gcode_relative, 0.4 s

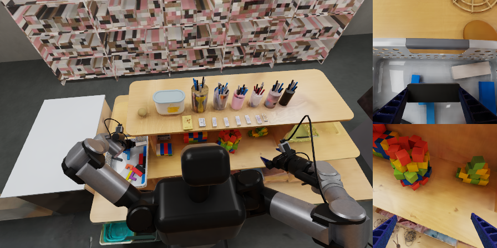R 240 -419 204, 75 30 -59, 37 -93 0, 103. L 452 380 68, 51 -3 -86, 0 -100 4, 71. Camera -180 44 1151, 57 -4 -82, -10 -100 -2

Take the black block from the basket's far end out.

T2 G91 G1 X-36.1 Y-31.3 Z18.5 A-1.7 B1.1 C5.3 S30.9
